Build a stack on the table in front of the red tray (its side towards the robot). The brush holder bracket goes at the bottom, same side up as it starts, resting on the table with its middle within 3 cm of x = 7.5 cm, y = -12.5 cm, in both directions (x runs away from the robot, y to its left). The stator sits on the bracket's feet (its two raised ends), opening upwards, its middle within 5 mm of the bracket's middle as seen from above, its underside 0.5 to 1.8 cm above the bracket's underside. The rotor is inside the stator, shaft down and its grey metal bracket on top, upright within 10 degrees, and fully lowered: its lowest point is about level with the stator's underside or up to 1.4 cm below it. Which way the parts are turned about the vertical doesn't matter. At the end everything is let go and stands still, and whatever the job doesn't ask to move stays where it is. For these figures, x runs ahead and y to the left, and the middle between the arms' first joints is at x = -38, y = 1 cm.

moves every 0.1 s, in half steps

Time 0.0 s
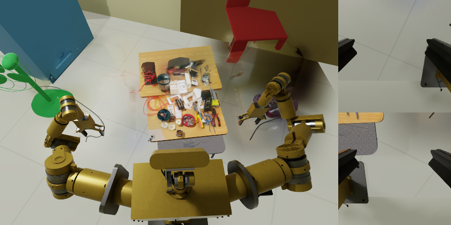C560 R616784390500600500600500505092e656733362 L377781373499600498600501504091e342733346

R490504505499502501500e494504500
R464520519499508507500e480514504
R428540531498516511500e458528507 L503498500
R394558538495524514500e434538510
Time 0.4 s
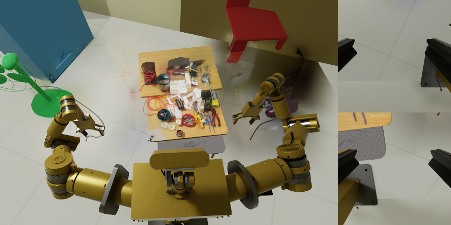C560 R605790394495600498600505495092e650737363 L377781373499600498600501504091e342733346

R366574542492526514500e413546512
R347592542491526513500e393546510
R336606531492526506500e377544504
R332614517494524497500e363538499
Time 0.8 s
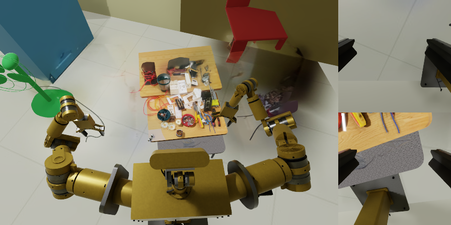C560 R575811403489599495596509472092e627745364 L377781373499600498600501504091e342733346

R330614504498516493500e354528491
R334610491505508488500e351518482
R344598487514502485500e355504475
R354578485521494484500e361494468
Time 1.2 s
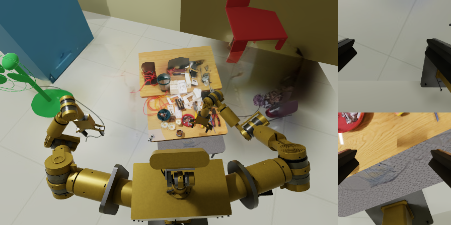C560 R543834404500600504594502465092e597748360 L377781373499600498600501504091e342733346

R366554486526488483500e370484464
R375532491529482486500e384478461
R388512498528480490500e402476462
R405498500525482493500e423476465
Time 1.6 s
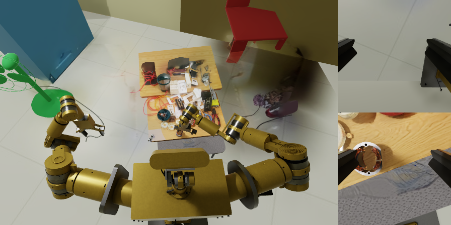C560 R519839404508596525597499474092e574744353 L377781373499600498600501504091e342733346

R429494500520484496500e446482473
R456494500511490500500e471490484
R483498501506496500500e490496493
hold
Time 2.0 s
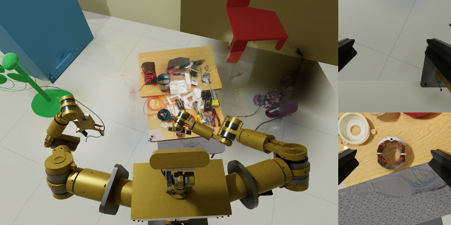C560 R511838404507594533598500480092e568742350 L377781373499600498600501504091e342733346

R501504501
R503504503
R503504503
hold
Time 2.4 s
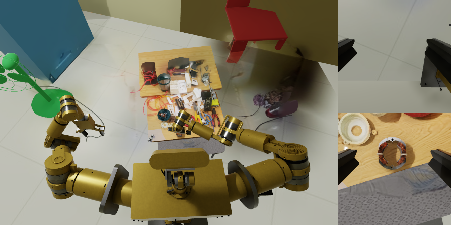C560 R511838404507594533598500480092e567742350 L377781373499600498600501504091e342733346

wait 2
R500512503500500500493
R497522506499502499493
R499526504497502500486
R497526503499502501486
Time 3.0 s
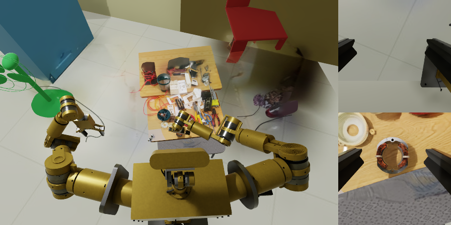C560 R511843405507594533598500479079e566740349 L377781373499600498600501504091e342733346

R501516501500502500487
R500516497499500499494
R499524501
R499514499500500500486
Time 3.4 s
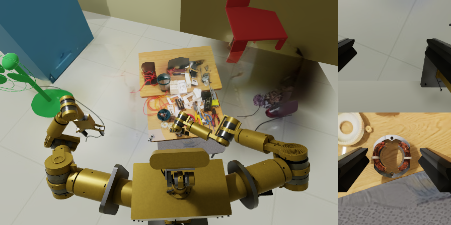C560 R511847406508594533598499478070e563739348 L377781373499600498600501504091e342733346

R499502499500500500493
R500500500500500500486
R500500500500500500486
R500500500500500500486
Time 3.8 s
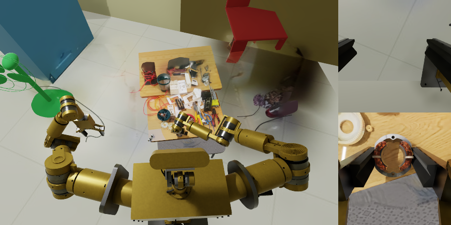C560 R511847406508594533598500478047e563739348 L377781373499600498600501504091e342733346

R500500500500500500486
R500500500500500500486
R500500500500500500493
R500502500500500500493
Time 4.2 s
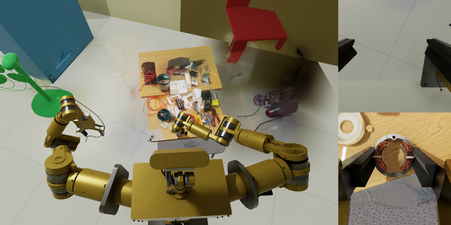C560 R511847406508594533598500478046e564739349 L377781373499600498600501504091e342733346

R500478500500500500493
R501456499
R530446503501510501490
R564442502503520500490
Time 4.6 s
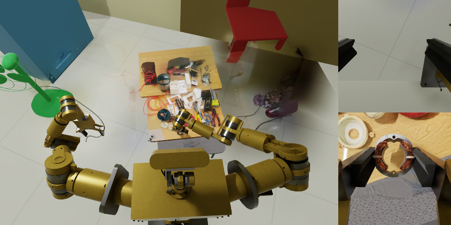C560 R514837405509594532596500474046e569741351 L377781373499600498600501504091e342733346

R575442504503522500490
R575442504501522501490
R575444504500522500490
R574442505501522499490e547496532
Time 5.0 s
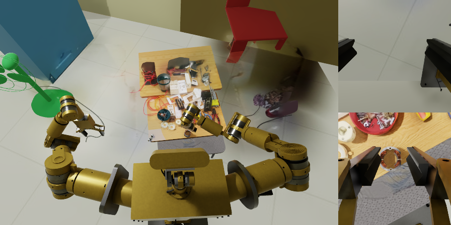C560 R530825403514594530590500457036e580745356 L377781373499600498600501504091e342733346

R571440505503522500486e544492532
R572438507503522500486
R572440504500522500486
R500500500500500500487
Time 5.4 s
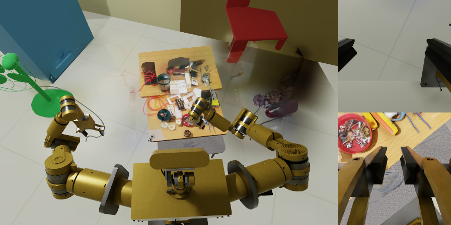C560 R544814403519594527583499445019e587744361 L377781373499600498600501504091e342733346

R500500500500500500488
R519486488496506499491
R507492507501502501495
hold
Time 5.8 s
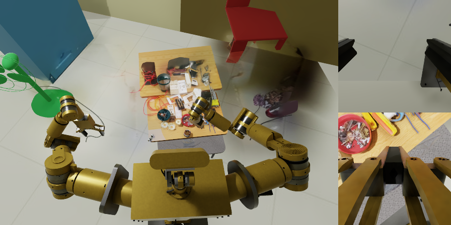C560 R544813403519594527583499444000e588744361 L377781373499600498600501504091e342733346

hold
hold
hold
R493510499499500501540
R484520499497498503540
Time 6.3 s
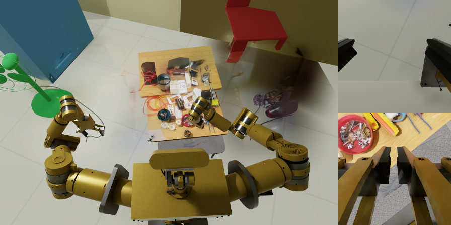C560 R543814404518594527583500444018e588744361 L377781373499600498600501504091e342733346

R484524496494498503540
R486524498494498503540
R484522499496498504533
R484522496496498504520
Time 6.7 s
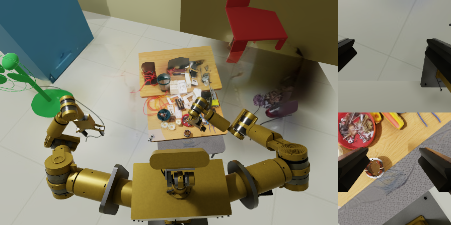C560 R540819404515596524584501445071e587745360 L377781373499600498600501504091e342733346

R491516498499498501506
R491516498499498501500
R486520498496498504500
R483524498496498504500
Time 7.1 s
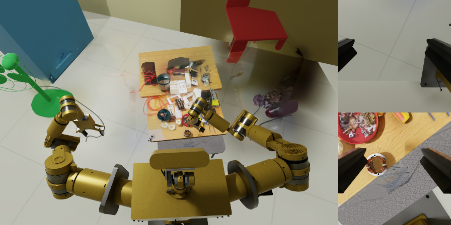C560 R537823403512597523585502447074e587746359 L377781373499600498600501504091e342733346

R483524498496498504500
R487522496
R489518498496498502500
R487516496
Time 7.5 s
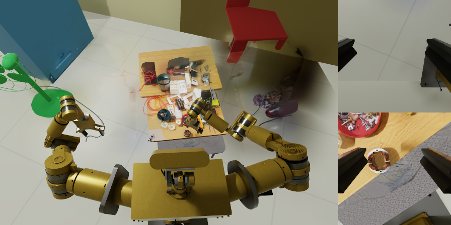C560 R534828403510597520585502448074e586746358 L377781373499600498600501504091e342733346

R490514499497500503500
R489514498
R493514499497498503500
R491512498
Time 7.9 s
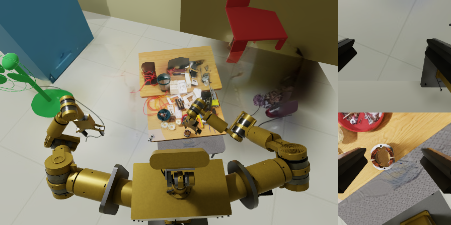C560 R532830403508598519586503449074e585746358 L377781373499600498600501504091e342733346

R494510500
R493508499499500501500
R494508497
R496508499499498501500
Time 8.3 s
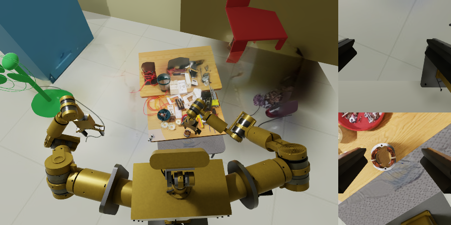C560 R531832403507598518586504449074e585747357 L377781373499600498600501504091e342733346

R493506499
R496506499
R496506499499500501500
R496504499
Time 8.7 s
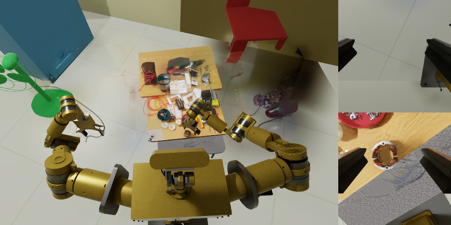C560 R530833403506598518586504449074e585747357 L377781373499600498600501504091e342733346

R497504500
R497504500
R497504497499498501500
R496504499
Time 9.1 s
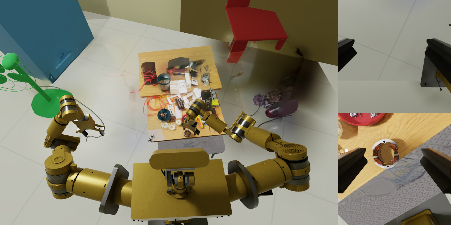C560 R529834403505598517586504450074e584747357 L377781373499600498600501504091e342733346

R497506500
R497504500
R499504499
R497504500499500501500
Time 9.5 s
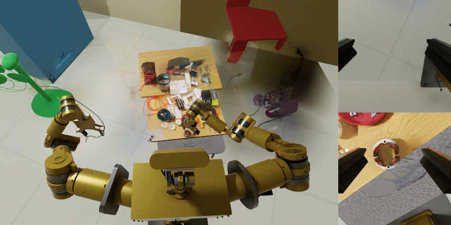C560 R528835403505598517586504450074e584747357 L377781373499600498600501504091e342733346

R496504499
R497504500
hold
hold
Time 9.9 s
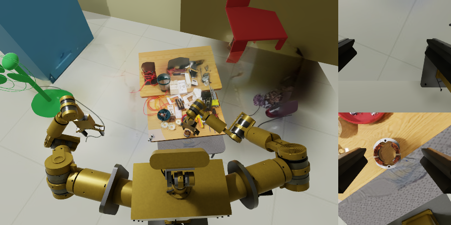C560 R528836403505599516586504450074e584747356 L377781373499600498600501504091e342733346

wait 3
R494510500504494496495
R490522502511488491495
R487522499512488490500
R487522496512490490500
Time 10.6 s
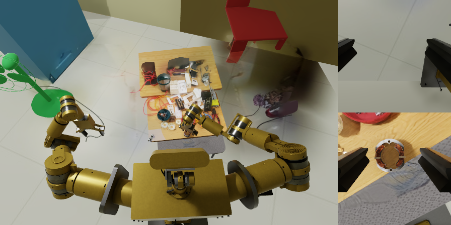C560 R527840404509596525590502456070e580747354 L377781373499600498600501504091e342733346

R486522498512488490500
R487520496509488490500
R491522498505494494500
R496526499
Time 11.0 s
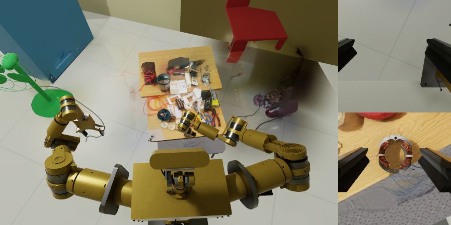C560 R525845404513594531593500462070e575747351 L377781373499600498600501504091e342733346

R501524499
R503512500500502500492
R501502499500502500492
R500500500500500500483
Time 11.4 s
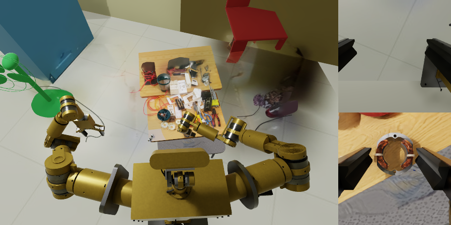C560 R525847404513594531592500462060e575747350 L377781373499600498600501504091e342733346

R500500500500500500483
R500500500500500500483
R500500500500500500483
R500500500500500500483
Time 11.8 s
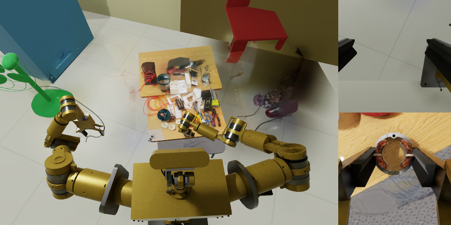C560 R525847404513594531592500462046e575747350 L377781373499600498600501504091e342733346

R500500500500500500492
R500500500500500500492
R501478501500500500492
R500454503501502501490
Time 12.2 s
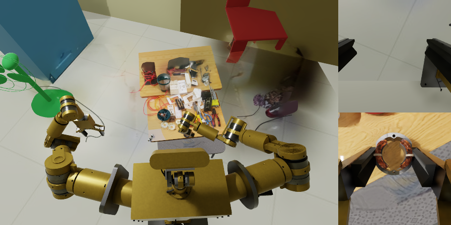C560 R524844403513594531592500461046e576747351 L377781373499600498600501504091e342733346

R533442506503510500490
R565436506503520500490
R578438507501522501490
R578438507500522500490
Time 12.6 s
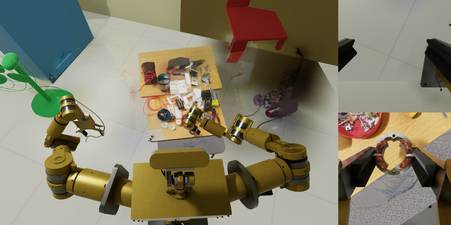C560 R537831403517594529586500449046e585748355 L377781373499600498600501504091e342733346

R580436508501522499490e549492532
R577436505503522500490
R546462509503512500490
R512490508
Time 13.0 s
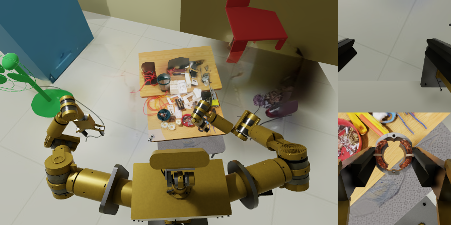C560 R550821403521594527579500439046e592748359 L377781373499600498600501504091e342733346

hold
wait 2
L504504504e503502500
L515514511501498499500e504506498
L525528520503496497500e505512494
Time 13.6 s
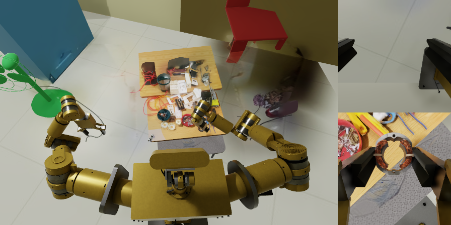C560 R550821403521594527579500439046e592748360 L380782376500600500600500505091e343734346

L534544528506494497500e508520491
L540558537508494497500e511526488
L546572545510496498500e514530485
L549582550511498500500e516532482
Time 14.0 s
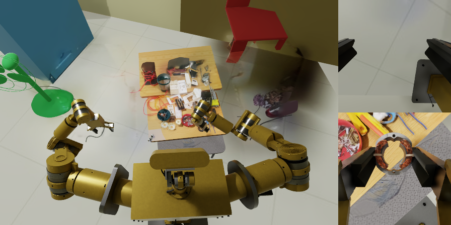C560 R550821403521594527579500439046e592748360 L389795386503600508599497509091e345739343

L550588554517500499500e516536477
L552592556520504499500e517540472
L554594550520510502500e520542469
L561592546524516503500e521542465
